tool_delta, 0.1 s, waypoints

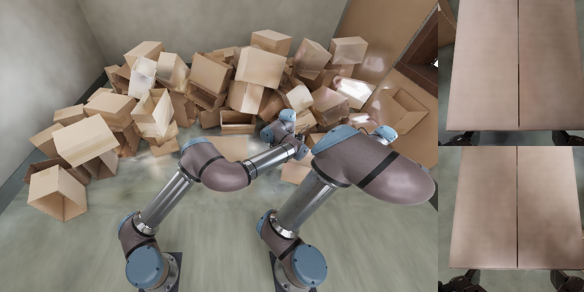R 635 850 566, -19 98 7, 35 0 94, 87. L 374 857 662, 19 98 -7, -35 0 -94, 88. Camera 1046, -2 75 66, 100 3 0

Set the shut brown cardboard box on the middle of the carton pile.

R538505508500500500499 L465496490501500501500
